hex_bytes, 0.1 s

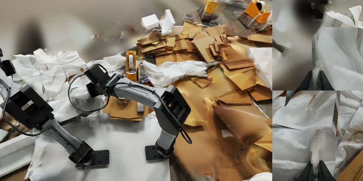R -221 651 464, -52 71 47, 79 19 58, 9. L -629 574 526, -30 67 69, 92 0 40, 9. Camera 838, -1 82 57, 100 1 0

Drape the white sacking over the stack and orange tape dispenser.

8298467987F5813816FFF87087C79D7E983F819FFF
